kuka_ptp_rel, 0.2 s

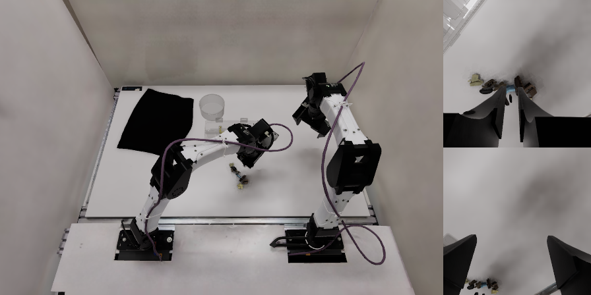R joints 2 106 100 -68 17 44, 388 -316 166, 29 -29 -91, -70 -71 1, 86. L joints -54 124 106 -51 -5 -8, 284 -76 77, 29 -25 -92, -71 -70 -3, 16. Camera -183 23 954, 52 1 -85, 0 -100 -1

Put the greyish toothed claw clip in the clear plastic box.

R: GRIP(85.7)
L: PTP_REL {A1 2.50, A2 -0.71, A3 0.64, A4 -0.17, A5 3.75, A6 9.56}
L: GRIP(9.0)
